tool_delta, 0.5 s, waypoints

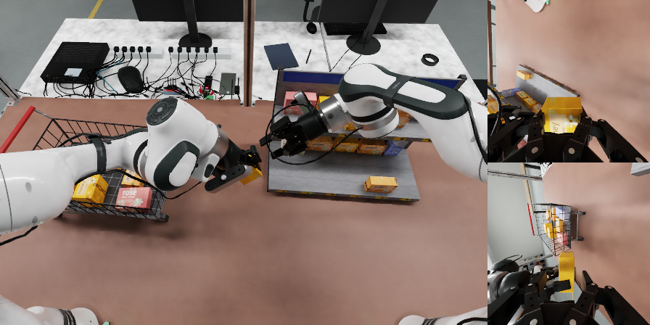R 72 659 465, -84 50 -22, 52 85 -4, 68. L 17 692 409, 48 87 13, -85 50 -20, 58. Camera 1011, 0 84 54, 100 0 0

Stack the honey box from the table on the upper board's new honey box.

R498501563500500502501 L500500500500500500460
